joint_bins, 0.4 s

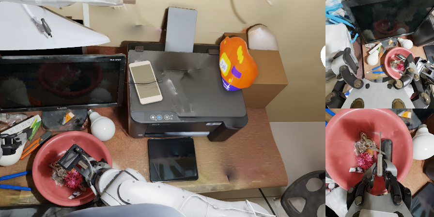R joints -34 -65 13 -102 -47 24 56, 418 61 75, 48 43 -76, 75 -65 10, 13. L joints 69 -54 -86 -135 56 21 -80, 461 244 305, 82 -12 -56, -15 -99 -1, 121. Camera 144 5 1037, 44 -18 -88, -8 -98 16

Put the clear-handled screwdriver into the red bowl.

121 125 130 134 122 124 125 0 128 128 128 128 128 128 128 255
